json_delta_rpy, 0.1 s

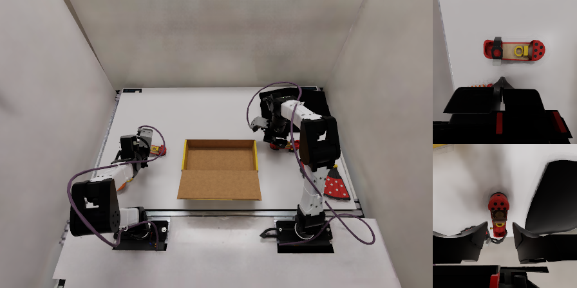R 385 -274 57, 6 -4 -100, 98 -21 7, 58. L 297 355 49, 69 13 -71, -6 -97 -25, 0. Camera -209 2 946, 54 2 -84, 1 -100 -2

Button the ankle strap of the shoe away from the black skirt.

{"right": {"position": {"x": 0.3, "y": 0.0, "z": 1.2}, "rotation": {"roll": 0.0, "pitch": -0.2, "yaw": 0.0}}, "left": {"position": {"x": -0.1, "y": -0.2, "z": 0.4}}}
